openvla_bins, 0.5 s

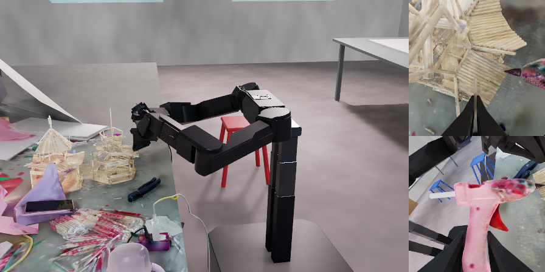R -211 -18 2068, 50 58 -64, -81 58 -10, 29. L -280 50 1923, -51 65 56, 73 -3 69, 3. Base. Camera 840, 0 -94 -34

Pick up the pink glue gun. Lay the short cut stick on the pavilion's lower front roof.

124 130 126 127 128 128 0 125 128 130 128 128 129 0 128 128 128
